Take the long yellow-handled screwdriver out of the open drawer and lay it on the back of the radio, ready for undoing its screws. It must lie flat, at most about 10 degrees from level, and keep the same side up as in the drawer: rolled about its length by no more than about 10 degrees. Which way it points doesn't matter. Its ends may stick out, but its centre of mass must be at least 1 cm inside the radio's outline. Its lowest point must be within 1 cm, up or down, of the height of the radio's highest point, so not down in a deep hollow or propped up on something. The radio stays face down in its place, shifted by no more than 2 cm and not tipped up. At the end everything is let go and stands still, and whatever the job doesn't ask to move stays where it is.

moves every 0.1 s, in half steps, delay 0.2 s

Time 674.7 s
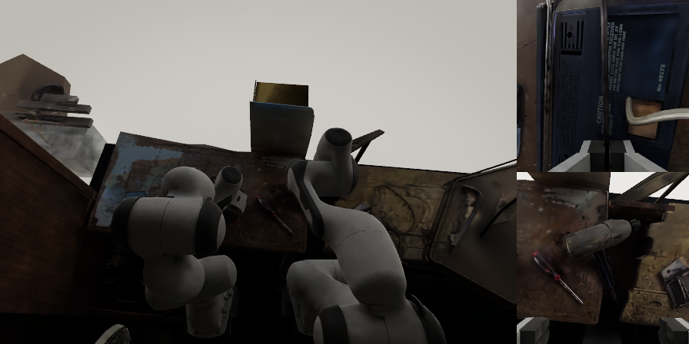C562 R550734363500600500600500501078e551647248 L456785360473596499590525464003e454642297

L501502499500500500512
hold
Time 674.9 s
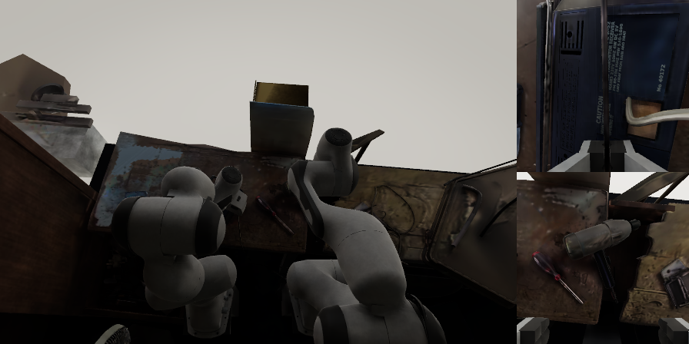C562 R550734363500600500600500501078e551647248 L456785360473596498590525465017e454642297

hold
L497496503
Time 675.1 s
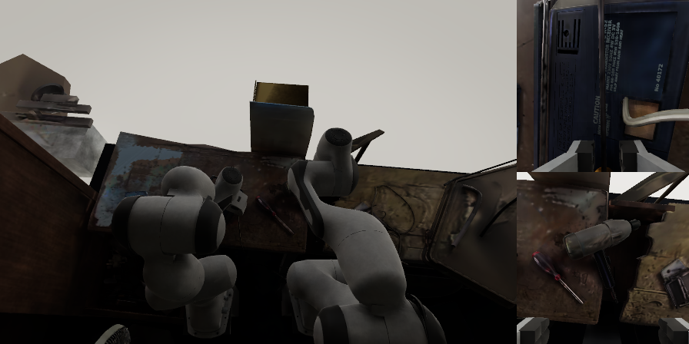C562 R550734363500600500600500501078e551647248 L456786360473596498590524464014e454642298

L497496503
L497496503
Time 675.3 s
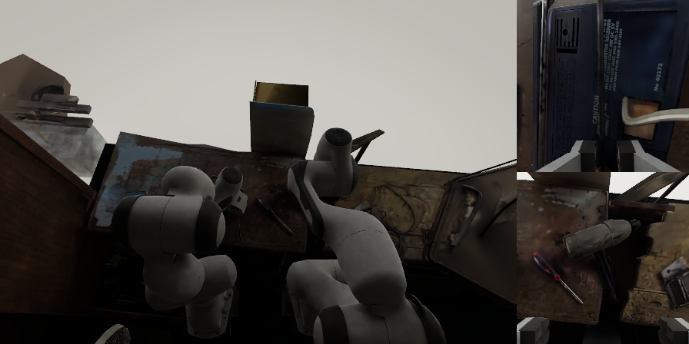C562 R550734363500600500600500501078e551647248 L456785360473596498590524465014e454642298

L501476501500500500510
L506454500500500500510
L506416500490498505540
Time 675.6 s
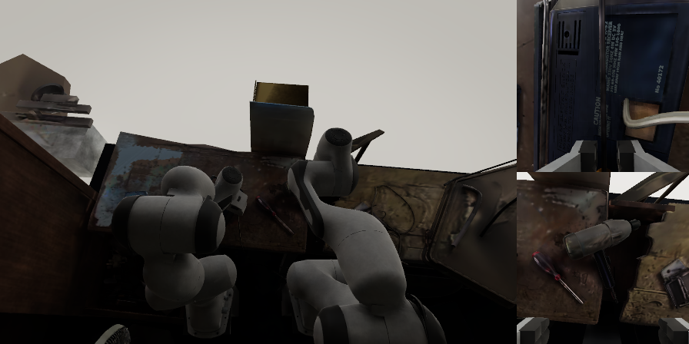C562 R550734363500600500600500501078e551647248 L456785360474596498590524465018e454642298

L503378497482498511540
L496350496477498516540
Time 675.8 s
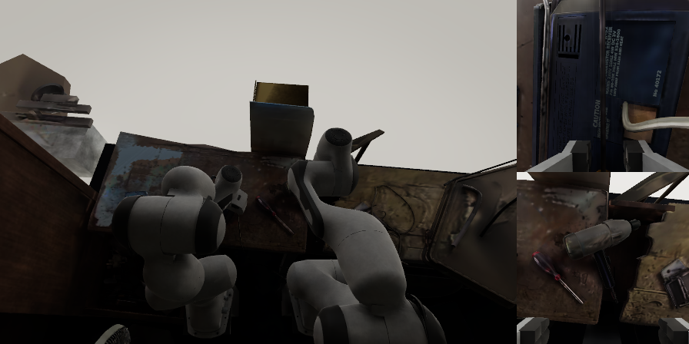C562 R550734363500600500600500501078e551647248 L457784361476597496591522466036e455642295

L491336497474496517520
L494376492482498511508
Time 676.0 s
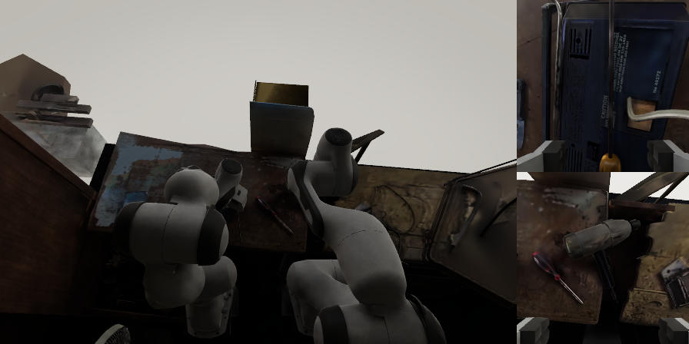C562 R550734363500600500600500501078e551647248 L456775362471595489591523465070e457641289

L497422489489498503500
L502466483494500497500
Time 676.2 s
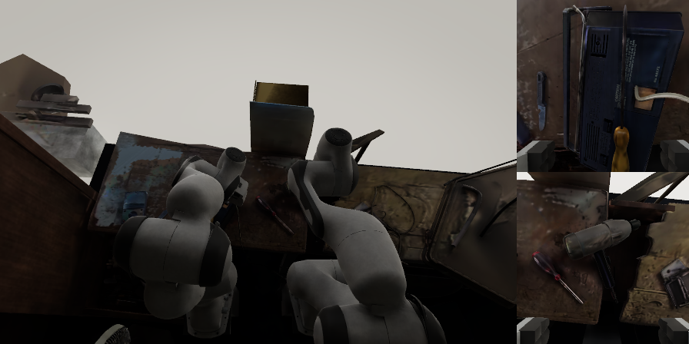C562 R550734363500600500600500501078e551647248 L456767363467593484590526465076e458640283

L505490477494500495500
L508494477495500493500
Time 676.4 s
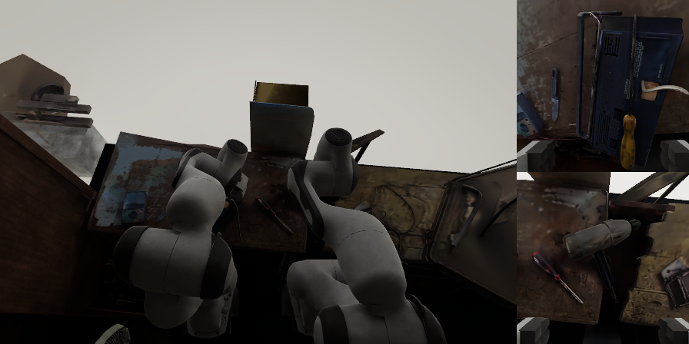C562 R550734363500600500600500501078e551647248 L455761364464592483589528465076e459640279

L506494479495500493500
L505492480497500494500
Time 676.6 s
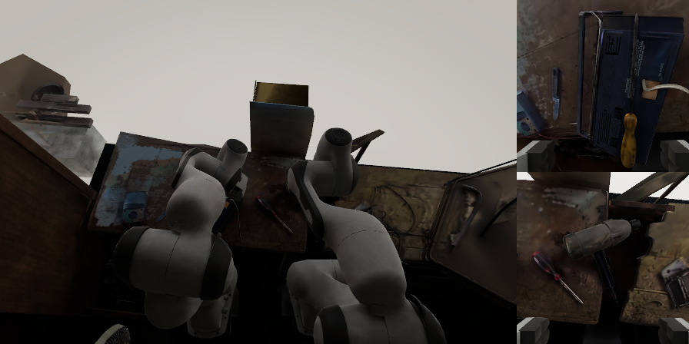C562 R550734363500600500600500501078e551647248 L455761364465592483589528465076e459640279

L502492486
L500492489
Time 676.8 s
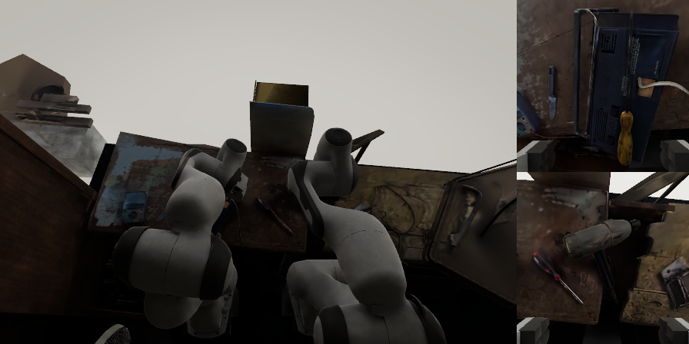C562 R550734363500600500600500501078e551647248 L455761362467592480590525464076e459640279

L498492490
L497494494
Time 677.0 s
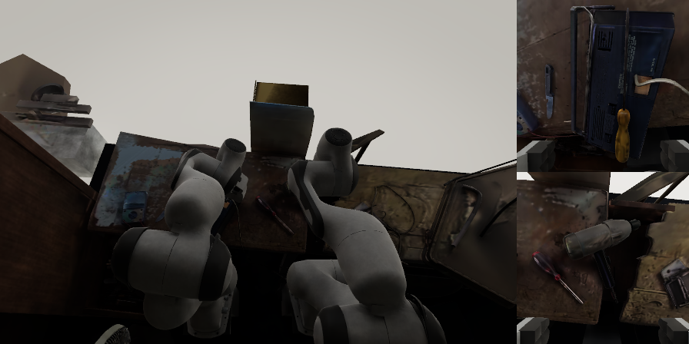C562 R550734363500600500600500501078e551647248 L456761362468592480590524464076e458640278

L497498497
hold
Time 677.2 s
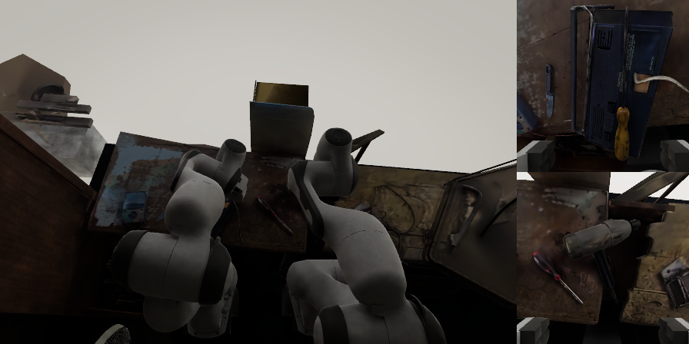C562 R550734363500600500600500501078e551647248 L456760361467593481590524464076e459640277

hold
L500502503
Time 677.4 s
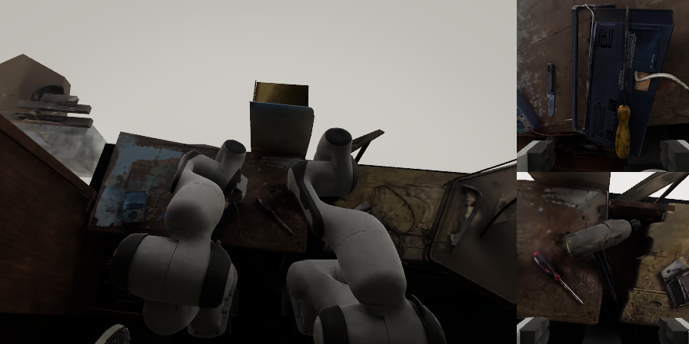C562 R550734363500600500600500501078e551647248 L455760361467593481590525464076e459641275

L502502504
L502502504
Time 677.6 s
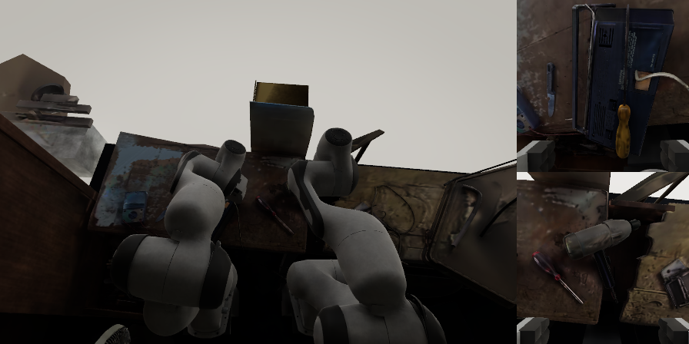C562 R550734363500600500600500501078e551647248 L455759361467593481590525464076e459641275

L502502504
L502502504
L502502504
L502502504
L502502504
L502502504
L502502504
L502502504
L502502504
L502502504
L502502504
L502502504
L502502504
L500504503
L501504501
L501504501
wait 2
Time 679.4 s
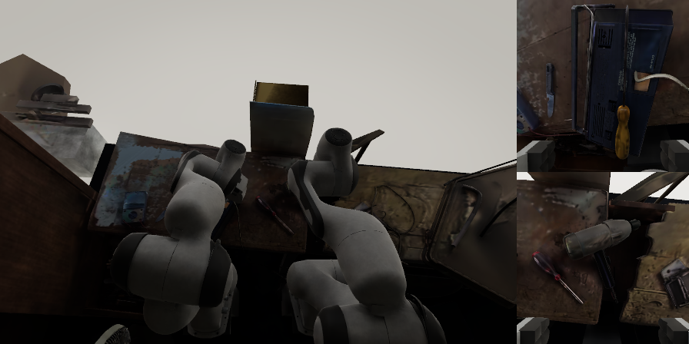C562 R550734363500600500600500501078e551647248 L456760361467593481590524464076e459641276

done
